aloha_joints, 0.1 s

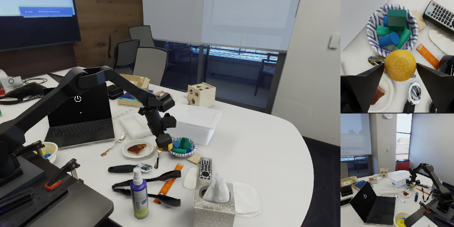R joints -23 151 109 -32 5 17, 491 -225 76, 22 -20 -96, -66 -75 0, 70. Camera -146 -633 616, 77 45 -45, 51 -86 0
[-0.401, 2.638, 1.910, -0.561, 0.094, 0.301, 0.82]

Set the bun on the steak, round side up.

[-0.244, 2.550, 1.707, -0.466, 0.128, 0.463, 0.76]
